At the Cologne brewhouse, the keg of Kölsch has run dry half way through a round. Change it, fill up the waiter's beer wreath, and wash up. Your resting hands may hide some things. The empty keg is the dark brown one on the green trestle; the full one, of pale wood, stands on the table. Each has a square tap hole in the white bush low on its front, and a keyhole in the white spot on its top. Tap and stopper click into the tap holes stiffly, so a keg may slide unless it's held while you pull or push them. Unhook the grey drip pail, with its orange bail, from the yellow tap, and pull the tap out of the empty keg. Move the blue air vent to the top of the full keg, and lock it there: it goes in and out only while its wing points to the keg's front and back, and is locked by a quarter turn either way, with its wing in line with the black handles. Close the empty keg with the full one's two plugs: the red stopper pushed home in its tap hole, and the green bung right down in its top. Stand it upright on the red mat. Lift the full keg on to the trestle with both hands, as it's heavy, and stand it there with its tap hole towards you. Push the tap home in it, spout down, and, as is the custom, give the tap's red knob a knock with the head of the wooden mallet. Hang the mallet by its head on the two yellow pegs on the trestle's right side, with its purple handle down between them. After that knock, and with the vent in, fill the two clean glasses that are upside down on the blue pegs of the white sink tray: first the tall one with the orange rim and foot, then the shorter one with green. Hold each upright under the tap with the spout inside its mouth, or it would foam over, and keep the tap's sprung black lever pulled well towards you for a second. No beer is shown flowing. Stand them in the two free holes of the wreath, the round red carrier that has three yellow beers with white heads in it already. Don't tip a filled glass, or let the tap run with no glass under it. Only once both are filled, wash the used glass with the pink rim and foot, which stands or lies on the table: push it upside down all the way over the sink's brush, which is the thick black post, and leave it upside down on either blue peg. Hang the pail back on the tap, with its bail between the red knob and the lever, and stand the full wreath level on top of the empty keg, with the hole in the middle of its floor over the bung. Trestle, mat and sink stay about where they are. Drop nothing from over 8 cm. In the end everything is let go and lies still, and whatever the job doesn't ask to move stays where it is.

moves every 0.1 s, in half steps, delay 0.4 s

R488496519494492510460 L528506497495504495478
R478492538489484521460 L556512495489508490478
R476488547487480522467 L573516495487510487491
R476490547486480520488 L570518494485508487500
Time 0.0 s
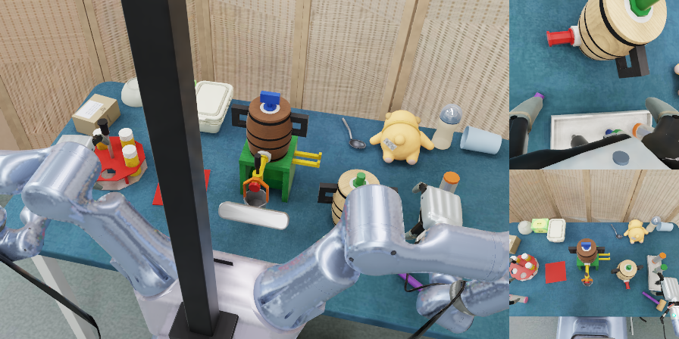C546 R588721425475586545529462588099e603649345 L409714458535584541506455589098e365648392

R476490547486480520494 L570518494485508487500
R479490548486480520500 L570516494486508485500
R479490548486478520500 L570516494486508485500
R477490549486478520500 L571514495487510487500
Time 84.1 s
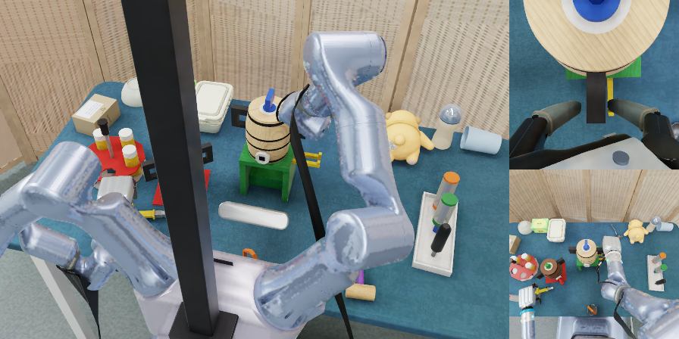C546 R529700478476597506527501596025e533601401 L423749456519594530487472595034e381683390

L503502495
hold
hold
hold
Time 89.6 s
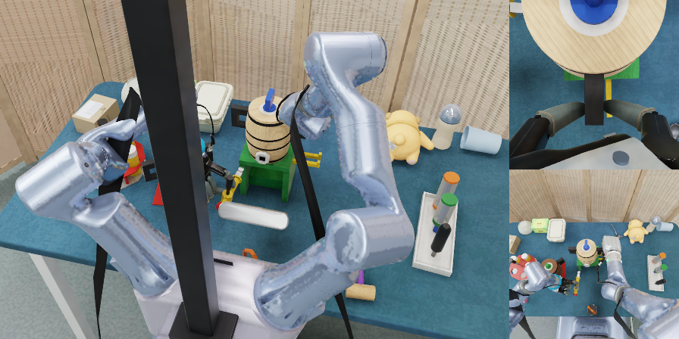C546 R529700478475597507527500596016e534602401 L486726449590541485461591512017e419678431

L519492502496496493500
L519492502496496493500
L517492502496496493500
L516492500497498495500
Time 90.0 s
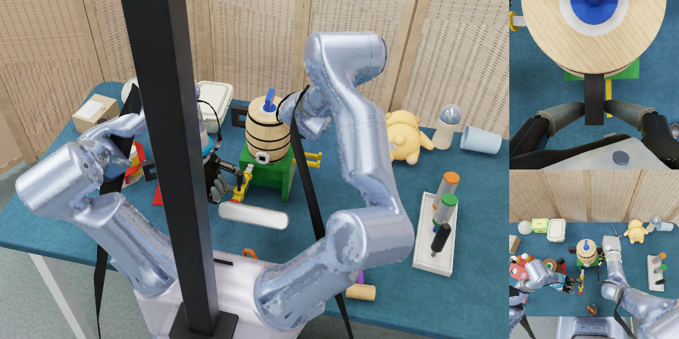C546 R529700478475597507527500596016e534602401 L493723449593533488467594507017e421676432

L516492500499498494500
L518492500499498494500
L516494500497498495500e497494505
L510496500e495492505
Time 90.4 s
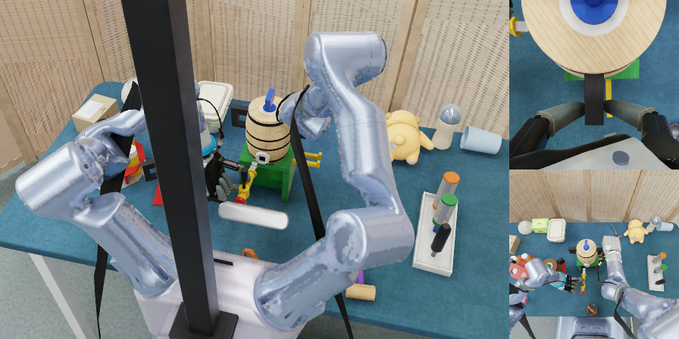C546 R529700478475597507527500596016e534602401 L496722450595529489471596504017e420676433

hold
hold
hold
L503500505504500499500
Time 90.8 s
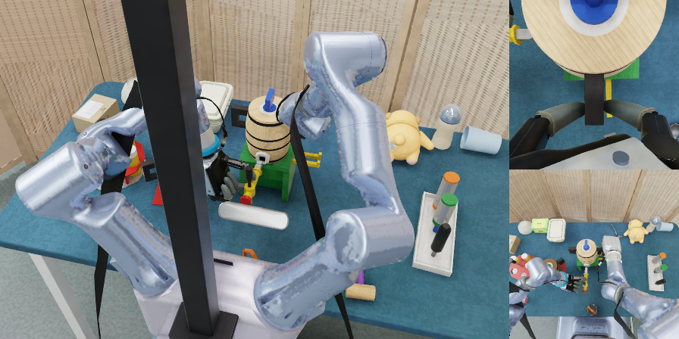C546 R529700478475597507527500596016e534602401 L499721450596526490474597502017e421675433

L505500511506500501500
L507500521
L508500527
L506500527
L506498525
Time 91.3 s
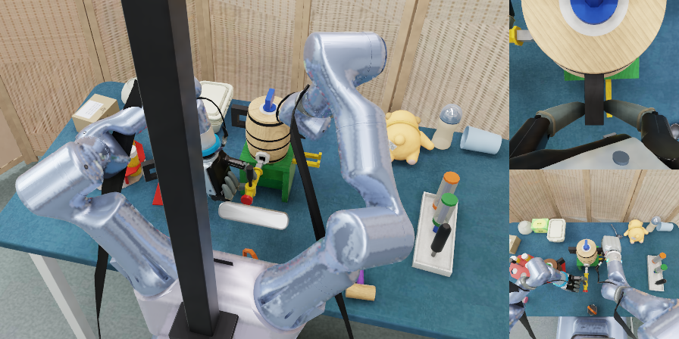C546 R529700478475597507527500596016e534602401 L499720450596525490475597503017e421675433

L506496525
L506496525
L506496523
L505496521
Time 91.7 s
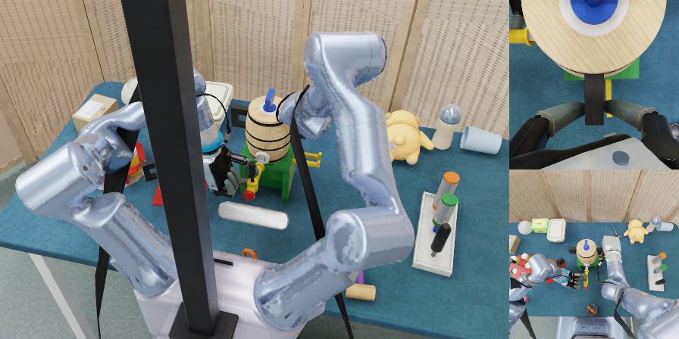C546 R529700478475597507527500596016e534602401 L501721454596526490474596504017e423673435

L505496519
L505496521
L505498521
L505498521
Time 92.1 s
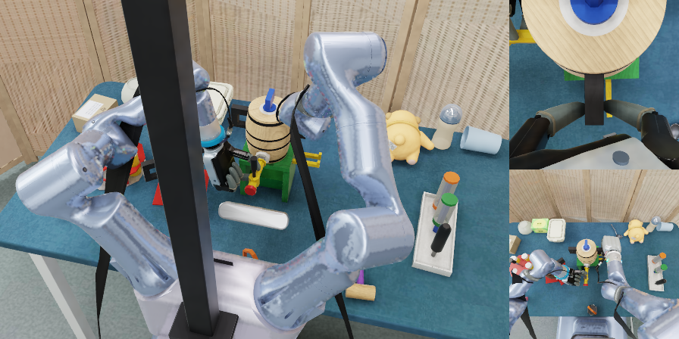C546 R529700478475597507527500596016e534602401 L501721458596526489474596504017e425671436

L504496518
L504496516
L501496514
L501498514
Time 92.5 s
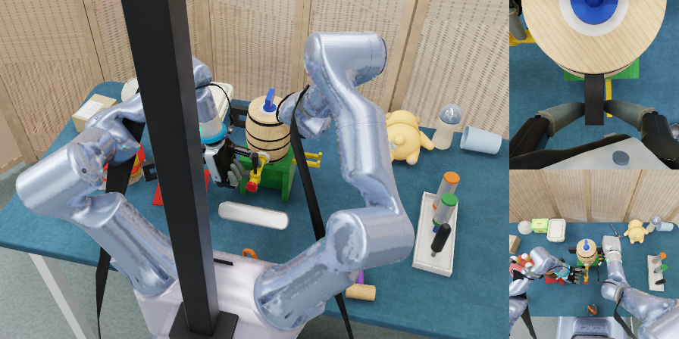C546 R529700479475597507527500596016e534602401 L502721460596526489474596504017e426669437

L501498514
L501496514
L501496514
L501496514
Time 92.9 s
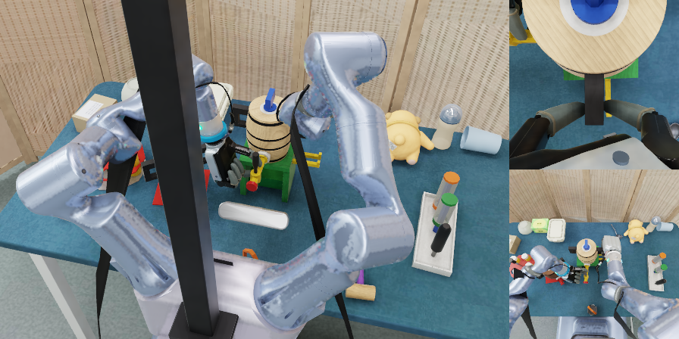C546 R529699479475597507527500596016e534602401 L502721461596527489474596503017e427669437

L501496514
R500502500500500500540 L499498504502498500500
R500502500500500500540 L497500497500498500500
R500502500500500500540 L497500497
R502500500500502500528
R508476498500502500518
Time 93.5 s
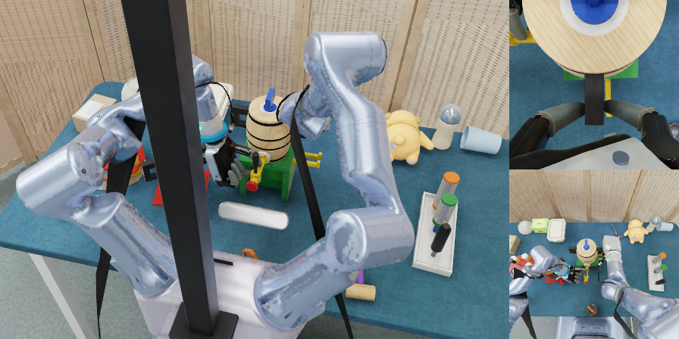C546 R529699479475597507527500596016e534602401 L502721461596527489474596503017e427669437

R512450497500500500507
R497430505502502491500
R478428511504502483500
R466442512503500487500
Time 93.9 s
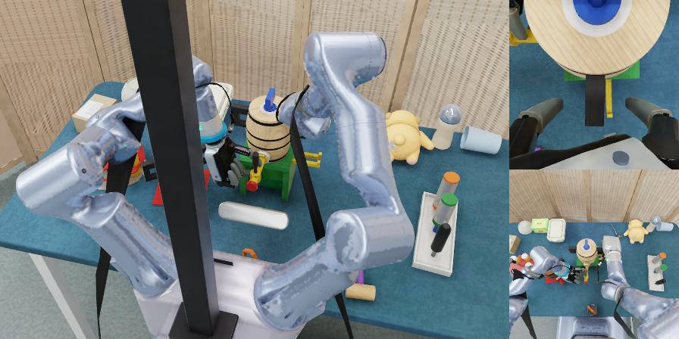C546 R529699478475597506527500596062e533601400 L502721461596527490474596504017e426669437

R463452511500502484500
R459452510499504478500
R447452513500502482500
R447464513498504482500
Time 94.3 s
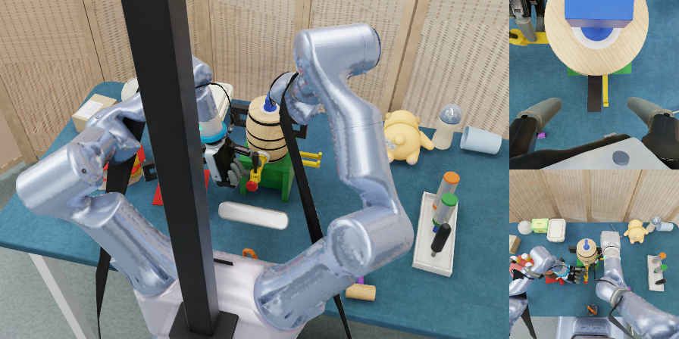C546 R526687479483598507526497596064e528595394 L502721461596527490474596504017e426669437

R446474515495504481500
R457490508496502491500e482522512
R469510507494502493500
R476520510493502487500
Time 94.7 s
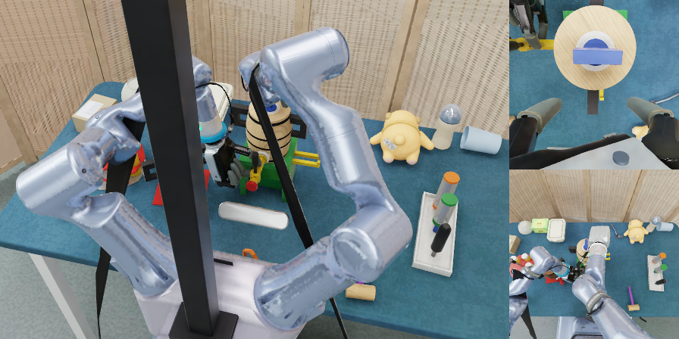C546 R519678481500600505526495596064e517595389 L502721461596527490474596504017e426669437

R471518509494502491500
R488524501
R502526500
R506524499
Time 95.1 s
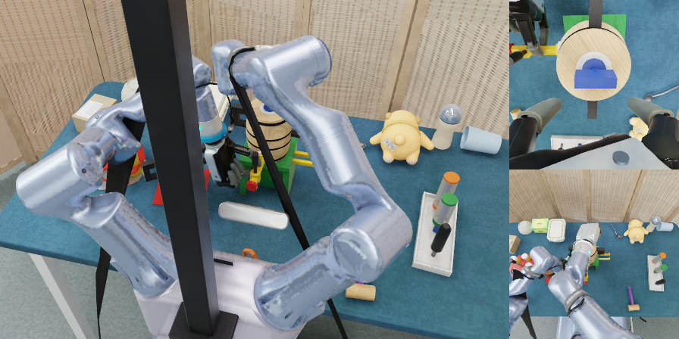C546 R511676483510599502526496597064e512599391 L502721461596527490474596504017e426669437

R508518500
R508516500
R506512499
R506512499
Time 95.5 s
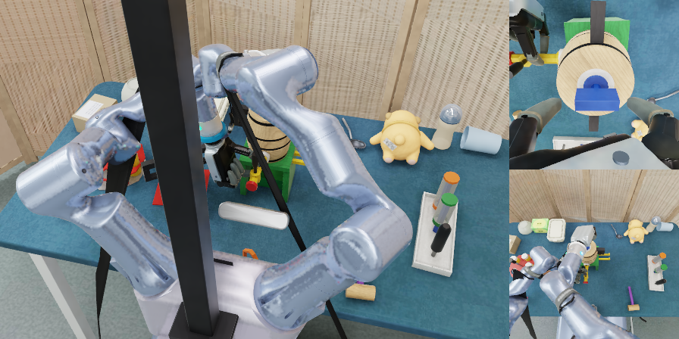C546 R507681484512599500526497597064e509604394 L502721461596527490474596504017e426669437

R506510501
R506508501500500498467
R506504501500500498467
R504502501500500500484
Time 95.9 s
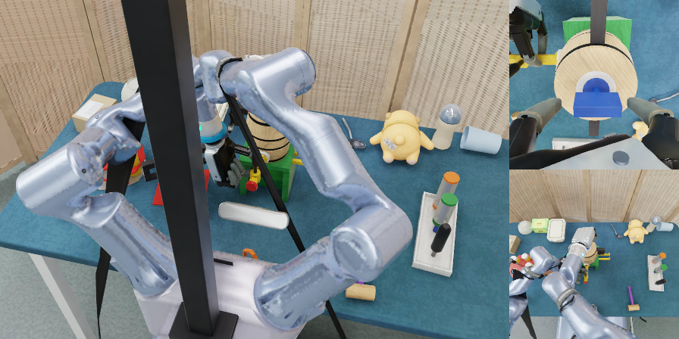C546 R508683484512599499526497597064e508606394 L502721461596527490474596504017e426669437

R504502499
R506502499500486500500
R506502499500470500500
R504502499498462499506e541462492
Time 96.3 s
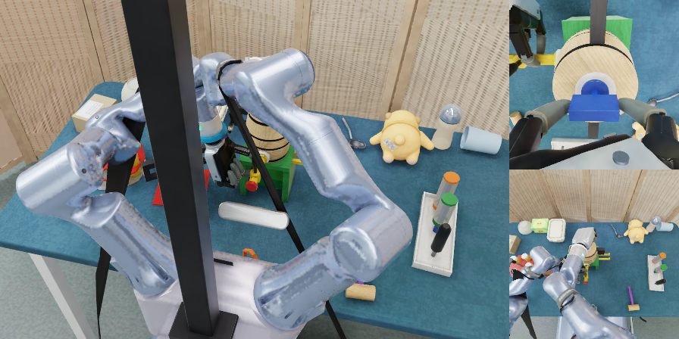C546 R508684484513599500526497597045e508606394 L502721461596527490474596504017e426669437

R504502499498462499500e547468499
R504502499500462498500
R503502497500462498500
R505502497498460499500
